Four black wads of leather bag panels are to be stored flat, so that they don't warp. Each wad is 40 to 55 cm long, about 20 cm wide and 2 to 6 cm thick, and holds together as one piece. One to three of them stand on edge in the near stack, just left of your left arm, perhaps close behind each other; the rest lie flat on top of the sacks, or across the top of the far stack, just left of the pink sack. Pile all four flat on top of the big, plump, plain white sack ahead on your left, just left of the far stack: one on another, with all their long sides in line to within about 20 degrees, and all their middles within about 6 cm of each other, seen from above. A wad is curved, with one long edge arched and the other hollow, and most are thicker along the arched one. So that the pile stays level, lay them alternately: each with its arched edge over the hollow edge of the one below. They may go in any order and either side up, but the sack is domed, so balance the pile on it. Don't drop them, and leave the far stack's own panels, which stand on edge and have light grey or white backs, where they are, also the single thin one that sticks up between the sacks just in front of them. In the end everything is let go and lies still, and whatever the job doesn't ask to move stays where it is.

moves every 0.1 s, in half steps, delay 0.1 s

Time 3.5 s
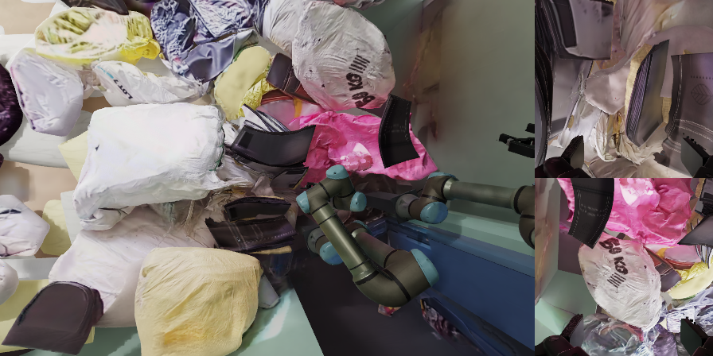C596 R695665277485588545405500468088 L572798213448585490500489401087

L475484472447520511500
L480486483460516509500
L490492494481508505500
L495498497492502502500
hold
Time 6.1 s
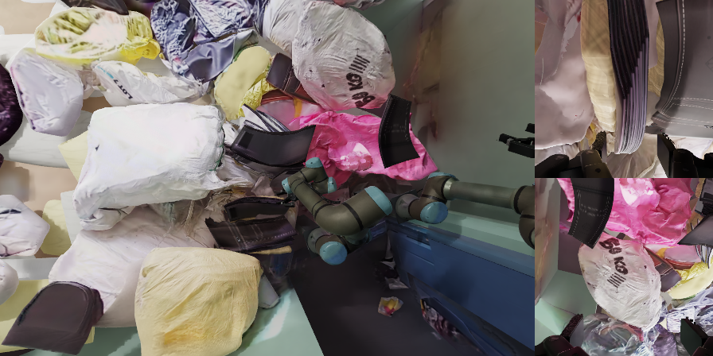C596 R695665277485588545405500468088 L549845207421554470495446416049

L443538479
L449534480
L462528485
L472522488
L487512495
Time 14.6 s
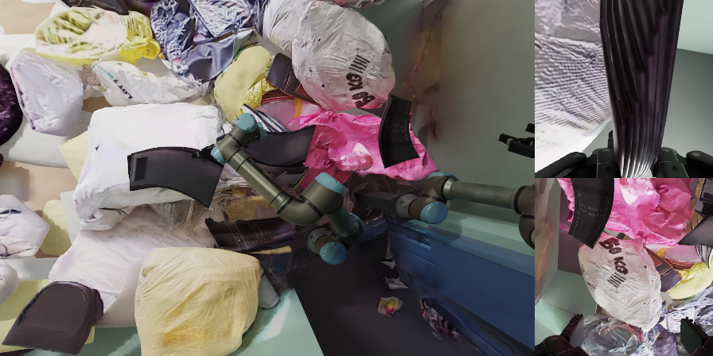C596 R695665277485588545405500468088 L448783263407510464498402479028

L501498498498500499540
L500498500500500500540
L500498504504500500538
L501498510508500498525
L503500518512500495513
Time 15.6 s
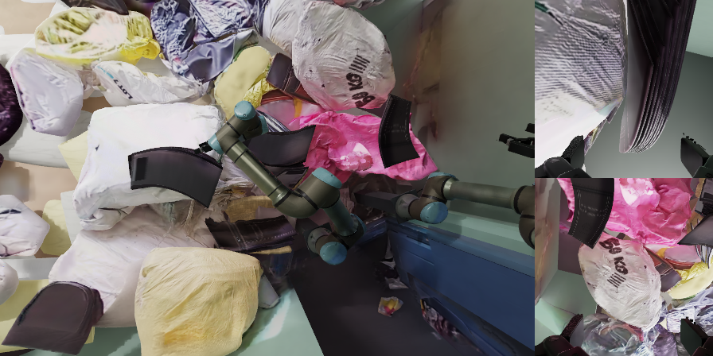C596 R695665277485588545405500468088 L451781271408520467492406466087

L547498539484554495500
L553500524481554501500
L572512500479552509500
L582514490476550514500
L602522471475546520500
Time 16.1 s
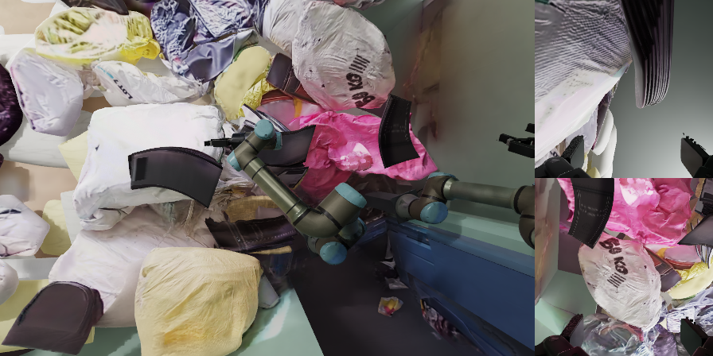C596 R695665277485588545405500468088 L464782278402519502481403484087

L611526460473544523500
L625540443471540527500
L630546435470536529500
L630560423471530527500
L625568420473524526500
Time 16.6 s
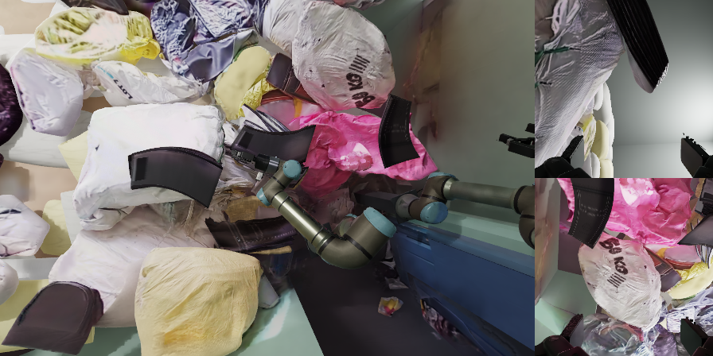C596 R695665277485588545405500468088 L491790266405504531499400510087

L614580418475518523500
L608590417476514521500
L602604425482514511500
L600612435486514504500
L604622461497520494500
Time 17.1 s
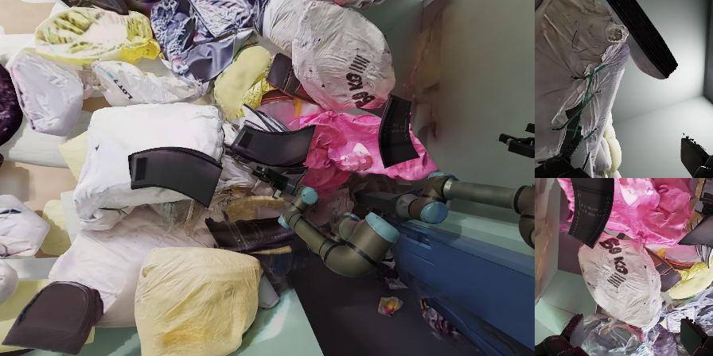C596 R695665277485588545405500468088 L517810248410496544517405526087

L607624479504526486500
L611620504513532473500
L612612519516534468500
L594584525517530471500
L577564522514524476500
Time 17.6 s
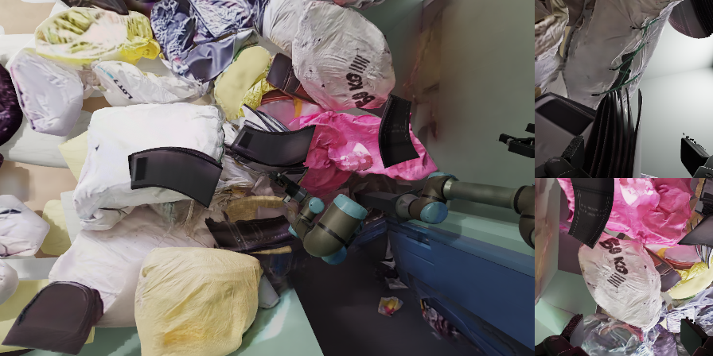C596 R695665277485588545405500468088 L541836247422506563507402517087

L540530511508512486500
L518514506504504493500
hold
hold
hold
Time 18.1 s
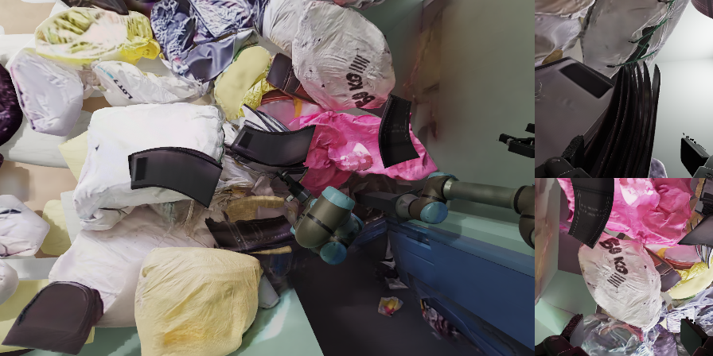C596 R695665277485588545405500468088 L548842249428508569499401512087

hold
L481502512502504504500
L463502525506506506500
L443502539507508508500
L439500545509508508500
L446498545508506507500
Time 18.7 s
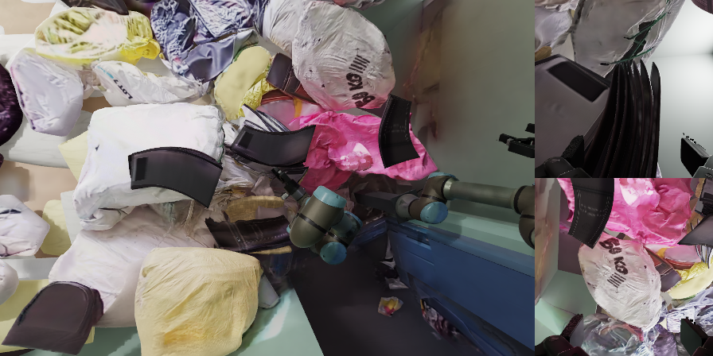C596 R695665277485588545405500468088 L541842254430503572503400508087

L457496542508506507500
L472496532504504505500
L478498526504504505500
L489500512
L497502505
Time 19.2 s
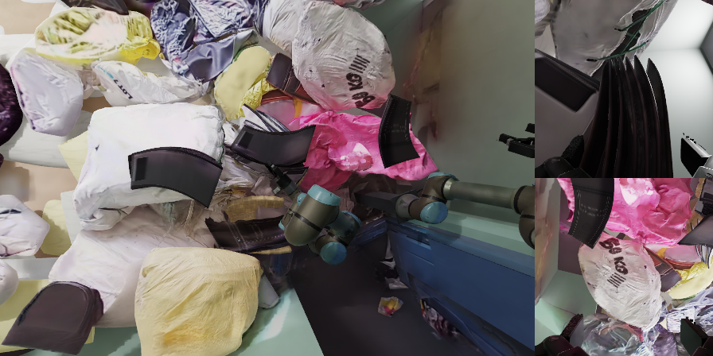C596 R695665277485588545405500468088 L533841261433497574508400503087

hold
hold
hold
L500500500499500497460
L500500500498500499460
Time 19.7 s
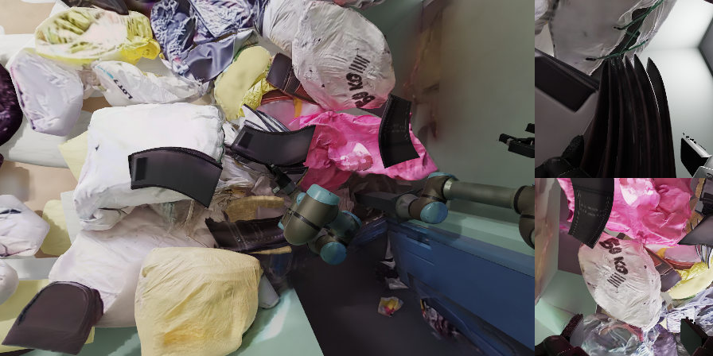C596 R695665277485588545405500468088 L533842262433496574508400503086

L500500500500500500460
L500500500500500500460
L500502500501500498460
L500500500500500500460
L500500500500500500460
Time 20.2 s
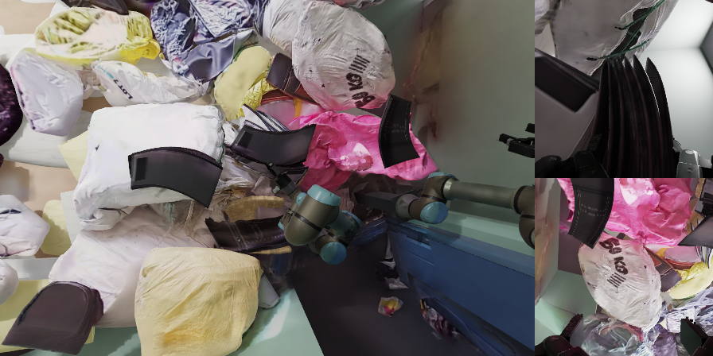C596 R695665277485588545405500468088 L533841262433497574508400503057

L500500500500500500460
hold
hold
hold
hold
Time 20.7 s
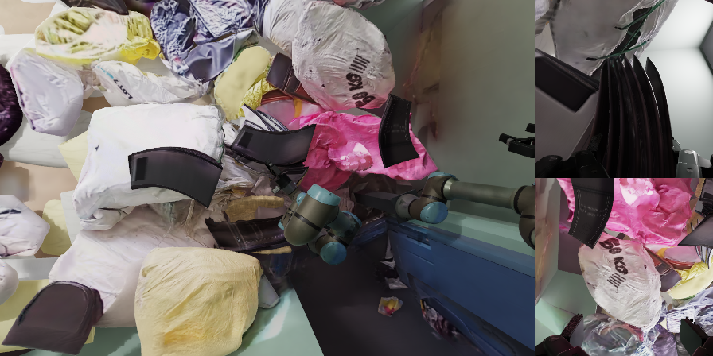C596 R695665277485588545405500468088 L533841262433497574508400503056

L500484500
L500466500
L502442501
L502432501
L503428502
L503432499
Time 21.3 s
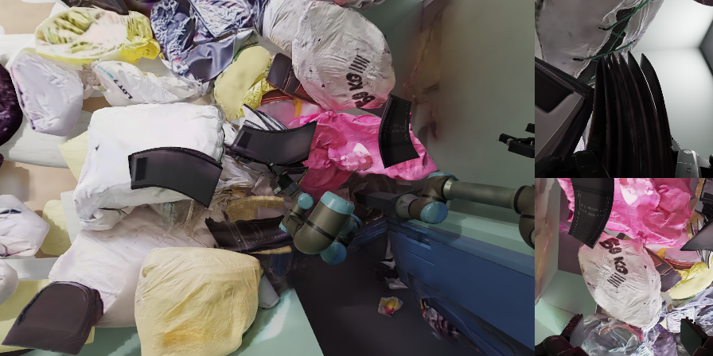C596 R695665277485588545405500468088 L533832262433497574507400503055

L502458501
L500480500
hold
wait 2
L497472501
L496448502
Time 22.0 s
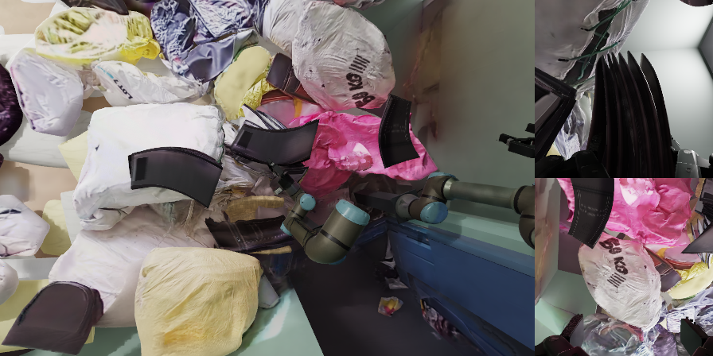C596 R695665277485588545405500468088 L534825262433497574507400503055

L484400507
L473374510
L448352518501504505490
L429358523503506506490
L409364526502506508490
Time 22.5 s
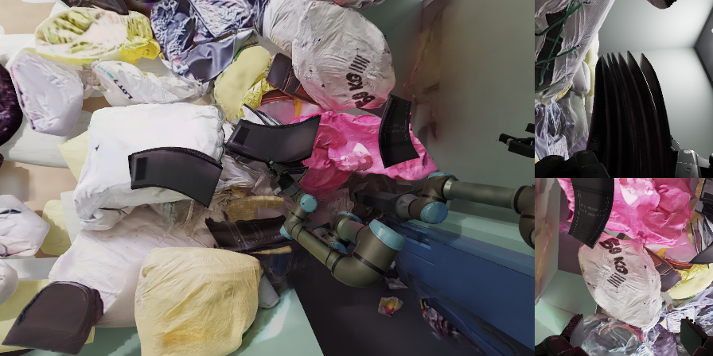C596 R695665277485588545405500468088 L527801264434496575509400503055

L404368523503506506490
L398372512500506507490
L397372507500506507490
L392376495499506506490
L389380489500506504490
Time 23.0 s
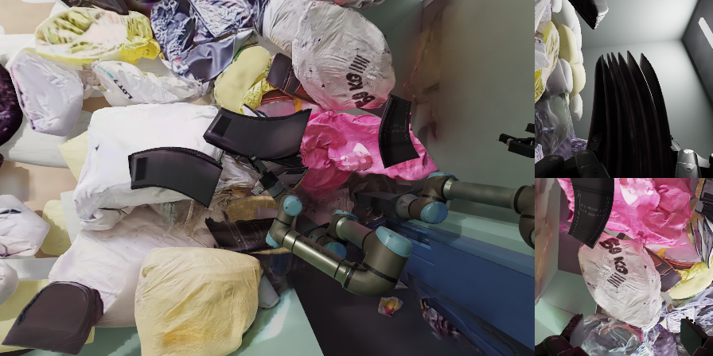C596 R695665277485588545405500468088 L505771268438492578514401501055

L380394472
L375404464498502499490
L364430447497500494490
L361448437496498491490
L359482425495496488490
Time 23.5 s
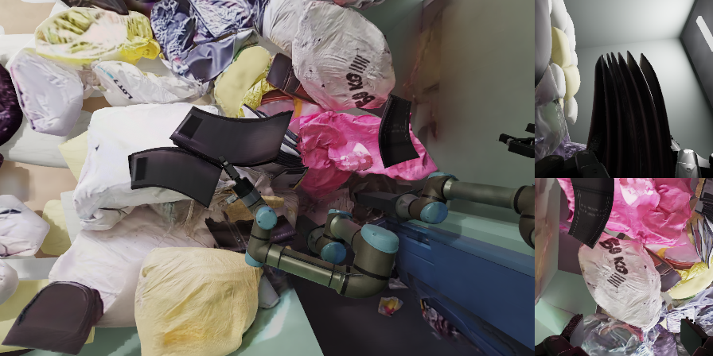C596 R695665277485588545405500468088 L477750260440494580513401502055

L360498419496494486490
L363520413497496485490
L364530412499496486490
L368542412500498488490
L369548410501498491490
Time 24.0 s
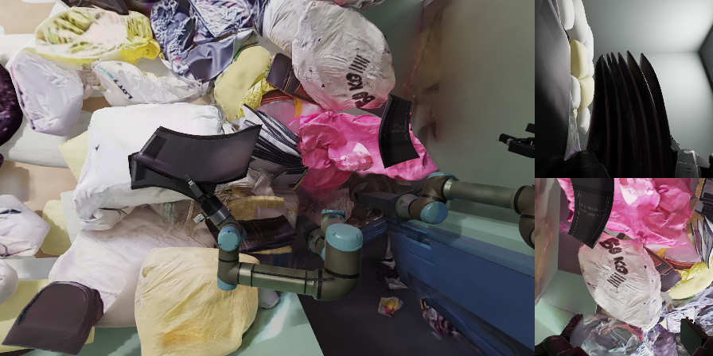C596 R695665277485588545405500468088 L445751241437502578502400504055

L376550414500502496490
L379552418498506499490
L406542439498508503490
L426532452497508505490
L466516478500504504490
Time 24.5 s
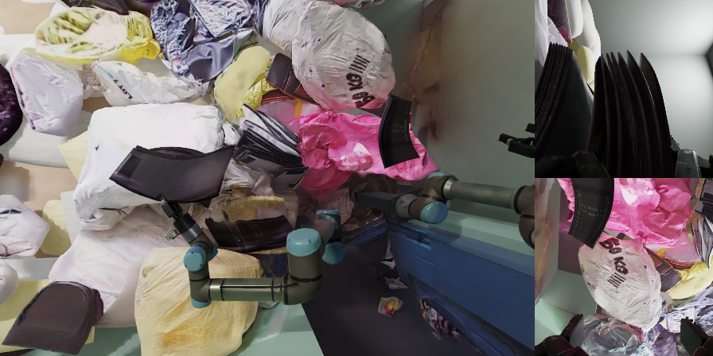C596 R695665277485588545405500468088 L419762224439503579501400505055

L484506488
hold
hold
hold
L497502501497504498490
L494508503493508496490
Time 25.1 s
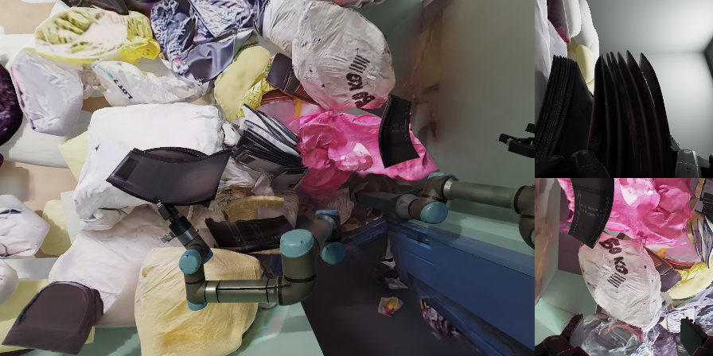C596 R695665277485588545405500468088 L416763222440503580502400505055

L490522501492512493490
L491532499492510493490
L494534499496506495490
L497530501
L500520500
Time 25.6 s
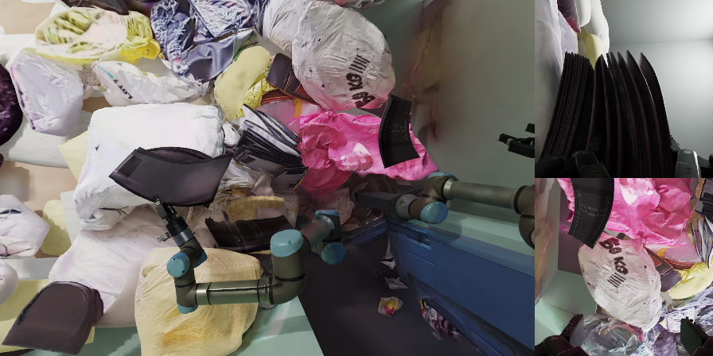C596 R695665277485588545405500468088 L414768223446509584499401510055

L500512500
L500506500
L500506500
L500504500
L501504498
L501504498
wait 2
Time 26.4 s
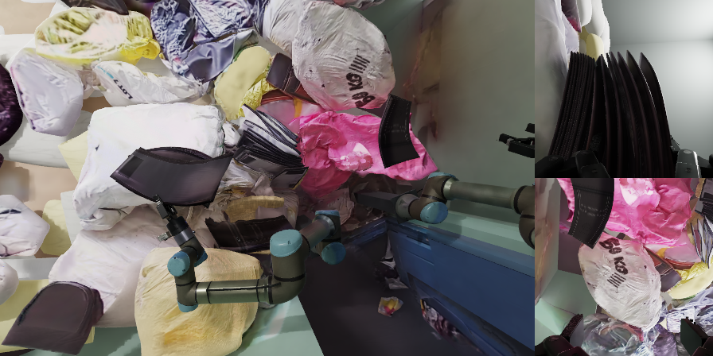C596 R695665277485588545405500468088 L415769223446509584498401510055

hold
L500500500500500500532
L500500500500500500532
L500500500500500500532
L500500500500500500524
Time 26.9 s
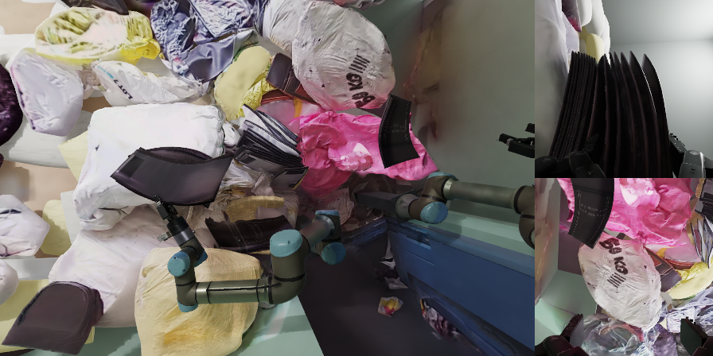C596 R695665277485588545405500468088 L415770223446509584498400510069

L500500500500500500512
hold
hold
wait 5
L497508494496500502500
L495514488492500502500
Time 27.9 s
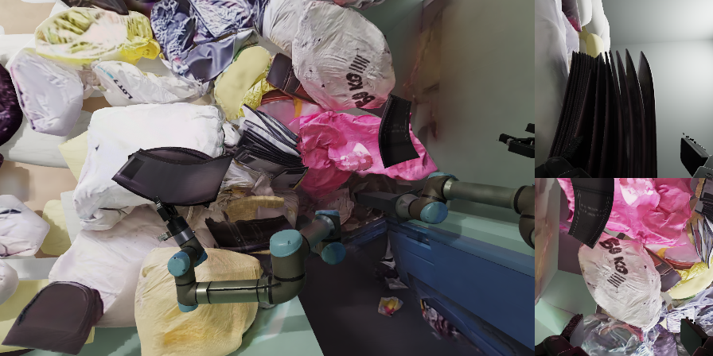C596 R695665277485588545405500468088 L415770222446509584498401510087

L495514481486500504500
L494506478484500504500
L495490453480498502500
L494476431481498501500
L539440428499490481500
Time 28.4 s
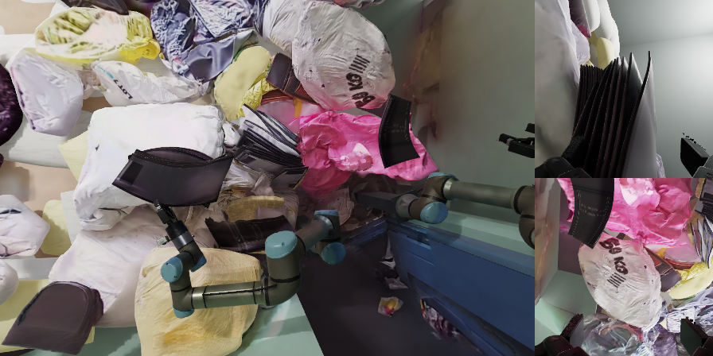C596 R695665277485588545405500468088 L414771216446518582500402521087

L582416443520482465500
L627404460535474451500
L635414467535474451500
L650436481539474449500
L654450490541474450500
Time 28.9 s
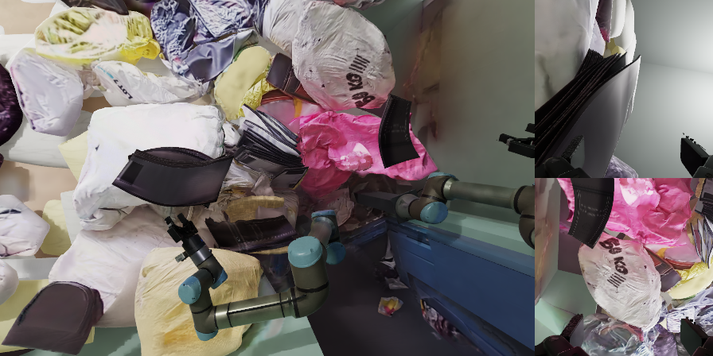C596 R695665277485588545405500468088 L436754205440521577469405502087

L658478506544474449500
L657494517541476450500
L654520534541480450500
L649534542540482451500
L643554553539484453500
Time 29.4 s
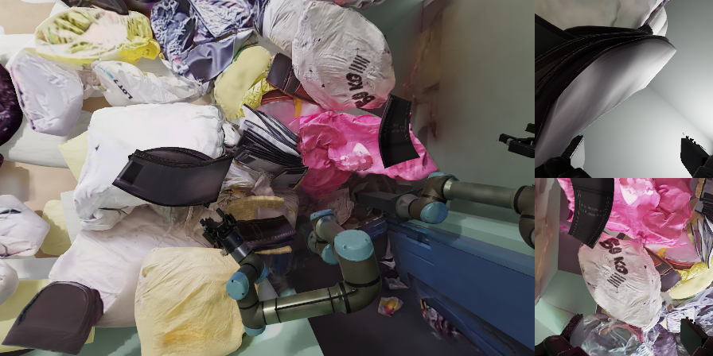C596 R695665277485588545405500468088 L471752208435523572437431465087

L638562557538486455500
L630574564535488456500
L626578566534490457500
L621584570530494460500
L619586569529496462500
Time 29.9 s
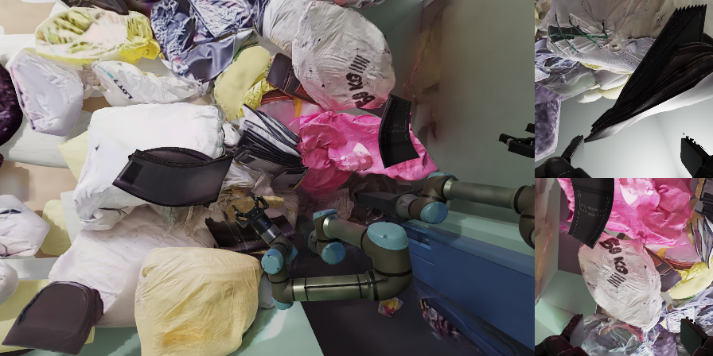C596 R695665277485588545405500468088 L502768222436525573424470443087

L618590571527498462500
L618590571525500461500
L618588571521504464500
L618588571518506464500
L622586569516508465500
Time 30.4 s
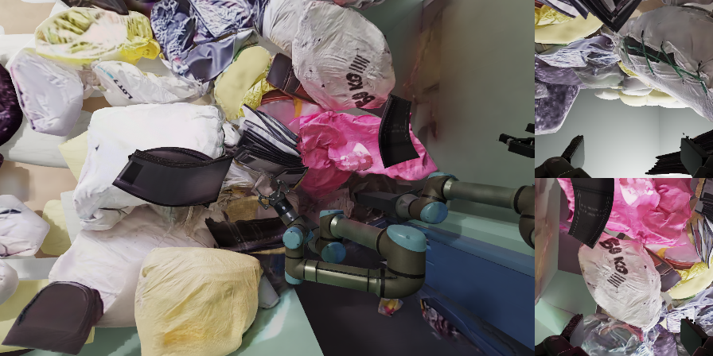C596 R695665277485588545405500468088 L529789238444529578420506440087

L623584567516508465500
L628582563512510468500
L631580562511512469500
L636576556508514470500
L638574553508514470500
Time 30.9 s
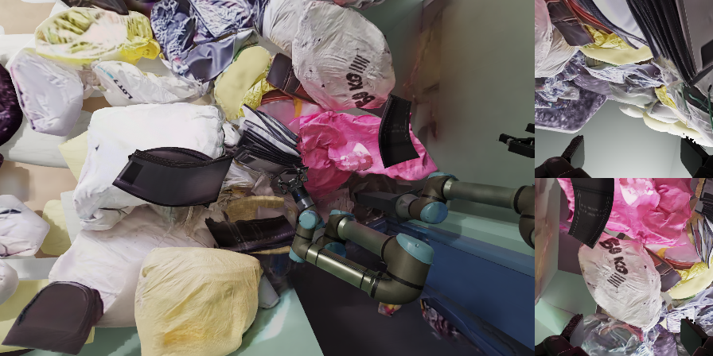C596 R695665277485588545405500468088 L558808253459533585421533449087

L641570547505516471500
L643570544505518471500
L647566537504518472500
L649564531503518474500
L652560526503518474500
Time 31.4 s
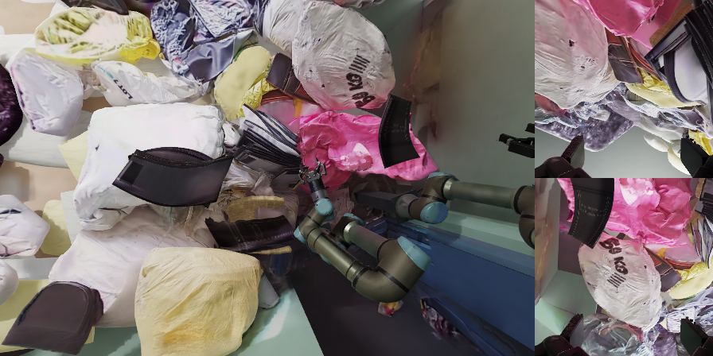C596 R695665277485588545405500468088 L590823263479536591425553461087

L653558524503520474500
L656556519503520474500
L655556516503520474500
L654552513503520474500
L657552513506520473500
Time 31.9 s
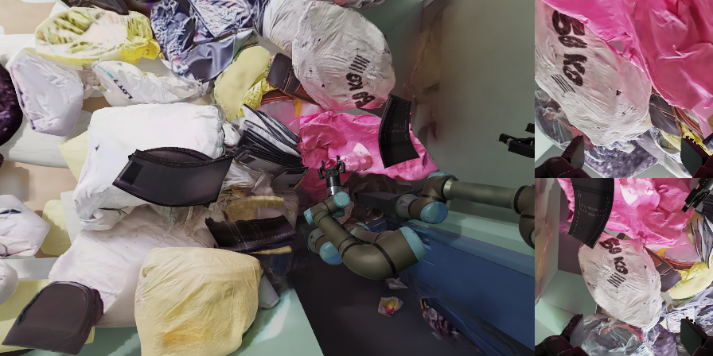C596 R695665277485588545405500468088 L626837268500536593432569474087

L657548508506520473500
L658550506505520471500
L656546505506520469500
L659546505507520467500
L660542503507518465500
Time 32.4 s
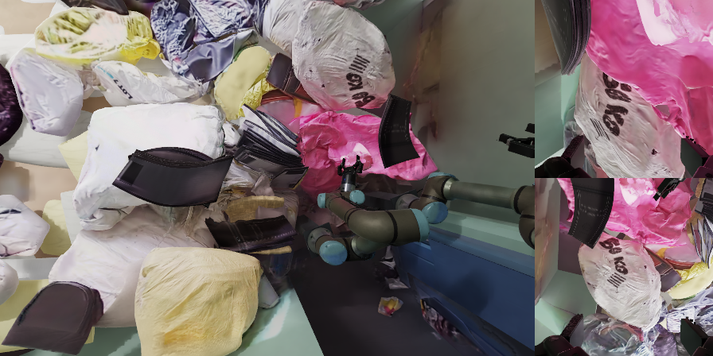C596 R695665277485588545405500468088 L662848269523528593447584487087

L659542505506518462500
L655538504505516459500
L651534507506516457500
L625524508506514462500
L599518509505512468500
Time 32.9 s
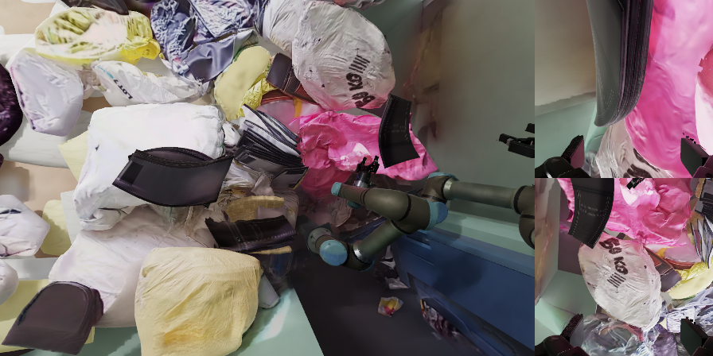C596 R695665277485588545405500468088 L697857271542513590475597498087

L550508506503506483500
L521502503501502494500
hold
hold
hold
L505500515501498498473
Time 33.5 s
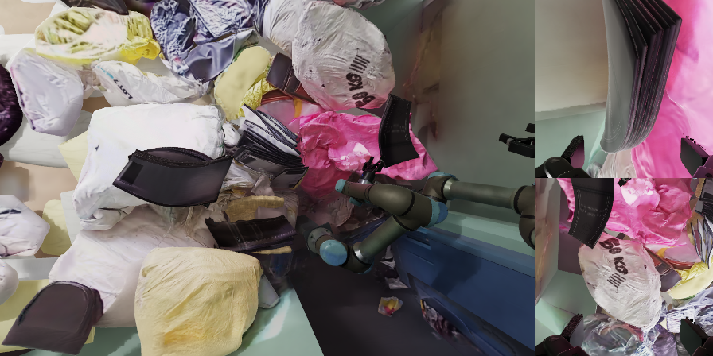C596 R695665277485588545405500468088 L706858272547507588485599500087

L510500527503496499473
L515502539504494498474
L516504540504494498490
L524504551504494498500
L529502561
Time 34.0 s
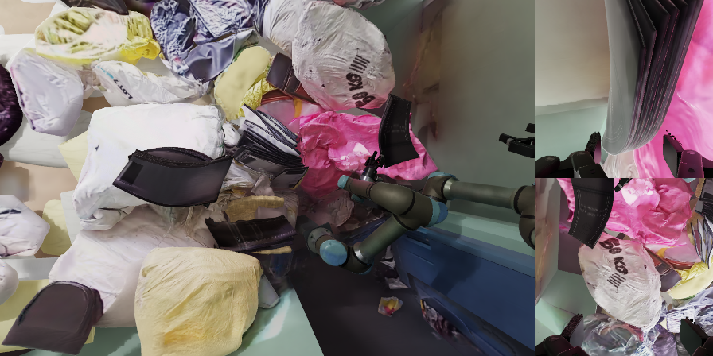C596 R695665277485588545405500468088 L709858279543504590486599502060

L528502560503498499500
L524502551
L518502536503498499500
L515502530
L508502514
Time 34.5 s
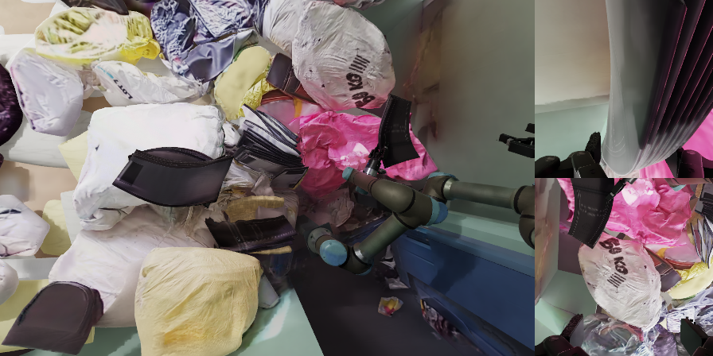C596 R695665277485588545405500468088 L714858290542502591487599504060

L503502506
hold
hold
L500502500500500500460
L500502500500500500460
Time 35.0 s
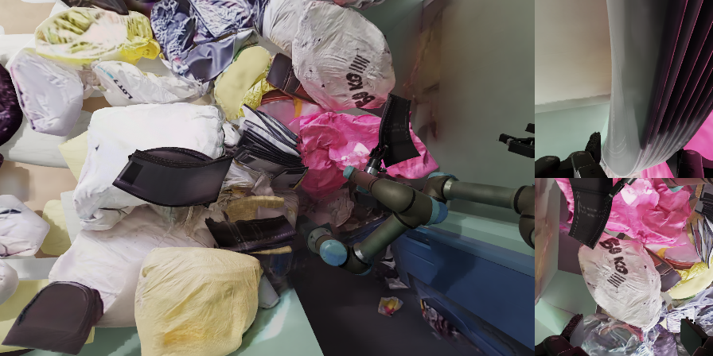C596 R695665277485588545405500468088 L715859292542502591487599504059

L500502500500500500460
L499498502501500498460
L499498502501500498470
L500498500501500498472
L500500500500500500473
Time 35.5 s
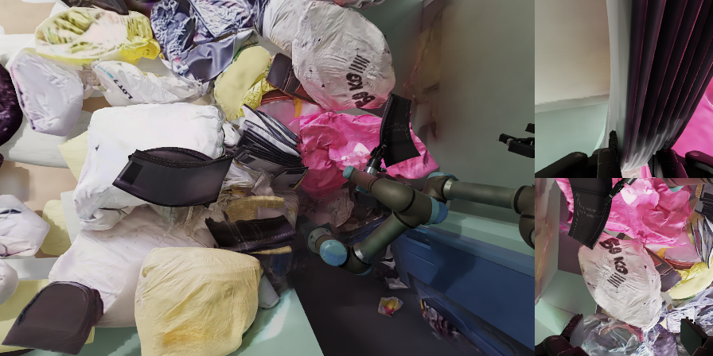C596 R695665277485588545405500468088 L715859292542502591487599504026

L500500500500500500473
L500500500500500500474
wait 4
L500480500
L499460502
L495426501
L489410503
L465384512500498504490
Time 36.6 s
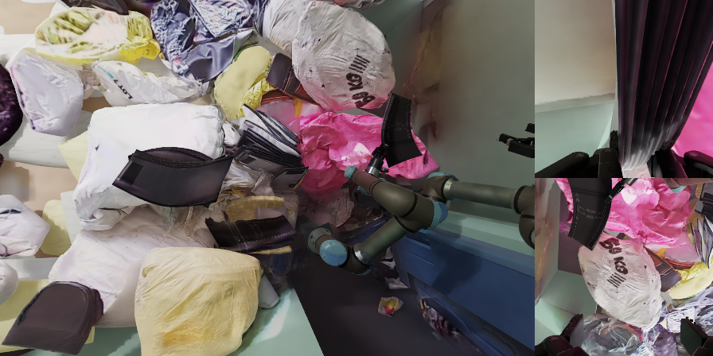C596 R695665277485588545405500468088 L714851292542502591487599504025

L446374522499494509490
L410380540495488520490
L393400553491484527490
L373414556487482534490
L371414550487482534490
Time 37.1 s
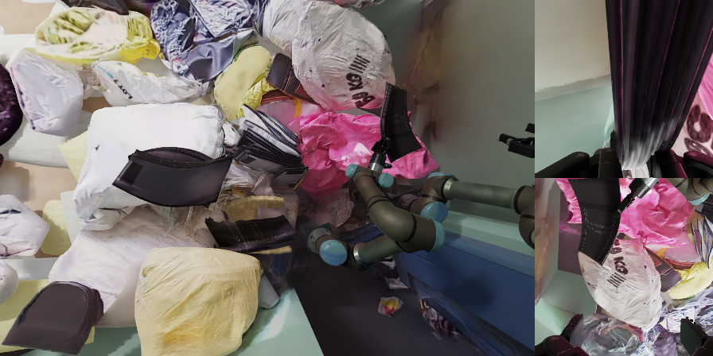C596 R695665277485588545405500468088 L697827299534511594474597498024

L364416535486482536490
L363416529485482538490
L359416515484482539490
L360416511483482541490
L358416501480484542490
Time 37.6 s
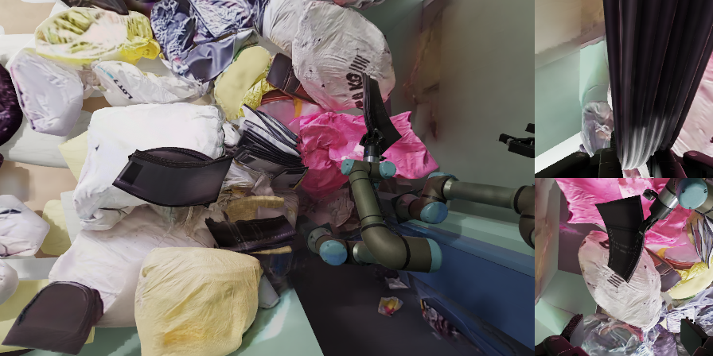C596 R695665277485588545405500468088 L666808306514531594448583481024

L360414498480484542490
L362412491477486544490
L362412487476488546490
L362410487474490549490
L364408488473490551490
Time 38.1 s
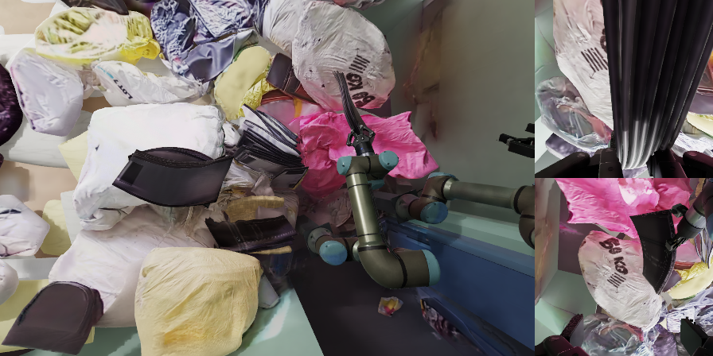C596 R695665277485588545405500468088 L634790304490548587427555461024

L365406493470492556490
L364406495466494559490
L362410499465496561490
L363412501462496561490
L363414506460498560490
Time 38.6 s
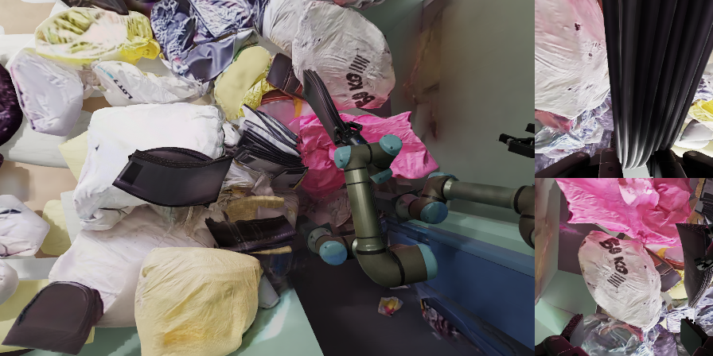C596 R695665277485588545405500468088 L603769303461557572415507448024

L360416506458498561490
L357422507459498559490
L353426507457496558490
L352434504457494554490
L348438502455494553490
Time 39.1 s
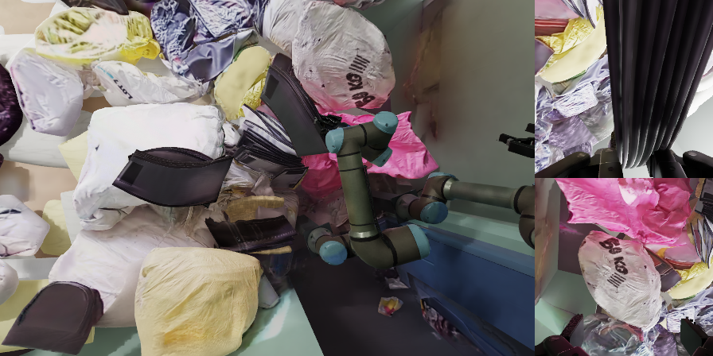C596 R695665277485588545405500468088 L571751304433553552426451454024

L346448494457492549490
L344452490458490545490
L344460481461486540490
L342462478463486536490
L343470467465482533490
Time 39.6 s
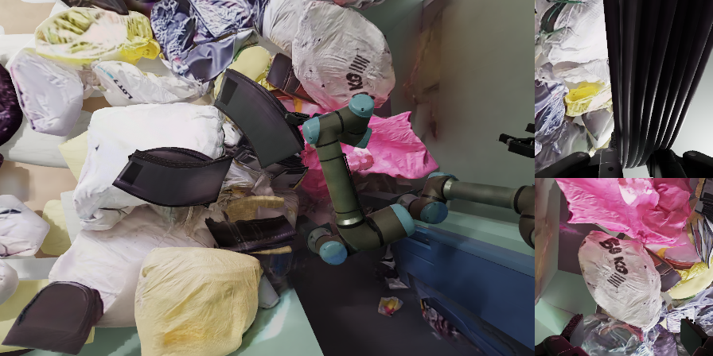C596 R695665277485588545405500468088 L536739302413538531453416472024

L343474464467480529490
L345484456470476524490
L345488452474474522490
L347496446477472519490
L349500442481472517490
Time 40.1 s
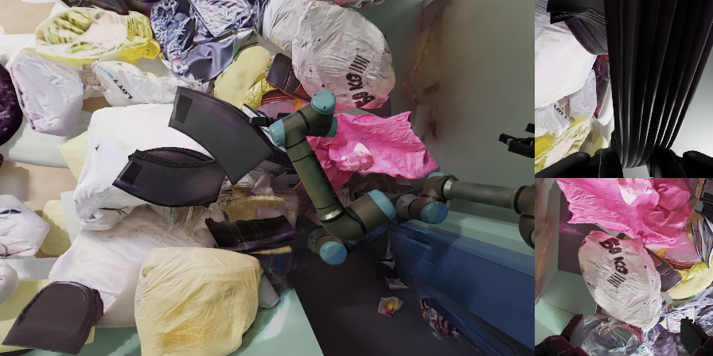C596 R695665277485588545405500468088 L500735293403524507476404488024

L352512437486470515490
L355516434492468514490
L358528429497468512490
L360532426500468512490
L369542424505468512490
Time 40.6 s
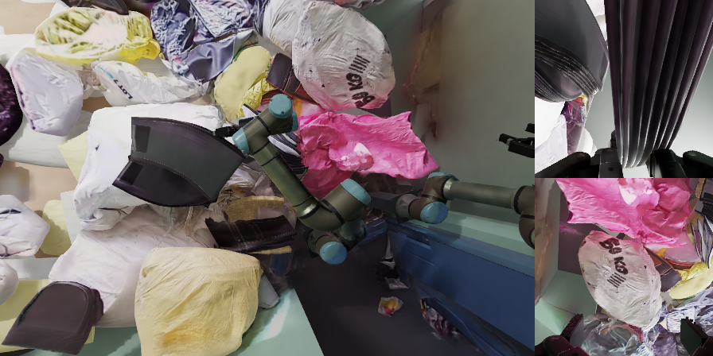C596 R695665277485588545405500468088 L467738279402512482489401492024

L376546426509468512490
L403542439511476509490
L426536452509482508490
L463518476505490503490
L484508488503494502490
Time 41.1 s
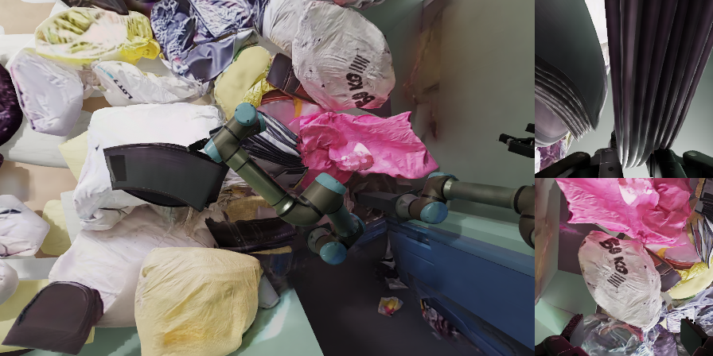C596 R695665277485588545405500468088 L444748265407507463499401484024

hold
hold
hold
hold
L500514500504500505490
L498530499509498508490
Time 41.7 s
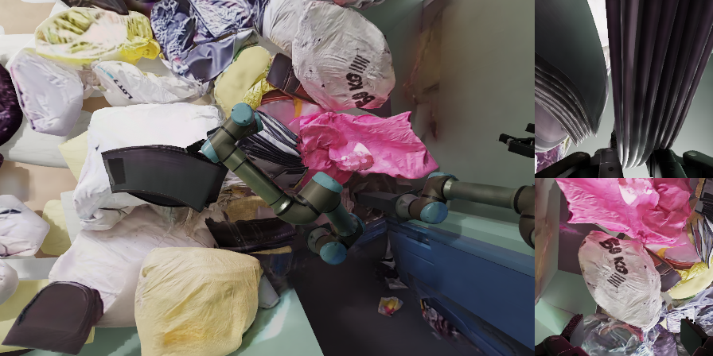C596 R695665277485588545405500468088 L442748264408507462500401483024

L498542499510498506490
L500538500507498504490
L499534502
L500528500
L500510500
